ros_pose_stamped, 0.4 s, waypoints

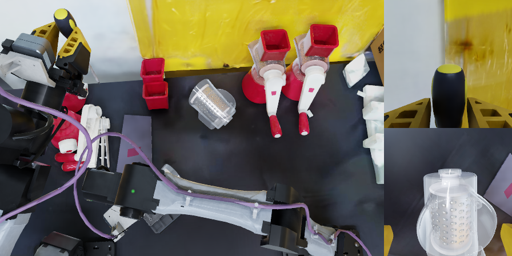R 121 103 150, 9 0 -100, 79 61 8, 93. L 333 196 494, 93 -31 19, -32 -95 0, 27. Camera 9 15 969, 32 -1 -95, -4 -100 0
right_pose: {position: {x: 0.1207, y: 0.1031, z: 0.1501}, orientation: {x: 0.439, y: 0.897, z: 0.022, w: 0.041}}
right_gripper: {position: 0.0930}
left_pose: {position: {x: 0.3331, y: 0.1962, z: 0.4941}, orientation: {x: 0.630, y: -0.103, z: 0.760, w: 0.123}}
left_gripper: {position: 0.0275}

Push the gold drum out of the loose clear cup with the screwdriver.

right_pose: {position: {x: 0.1289, y: 0.1043, z: 0.0891}, orientation: {x: 0.435, y: 0.899, z: -0.029, w: 0.050}}
left_pose: {position: {x: 0.3333, y: 0.1962, z: 0.4933}, orientation: {x: 0.631, y: -0.104, z: 0.759, w: 0.123}}
left_gripper: {position: 0.0000}
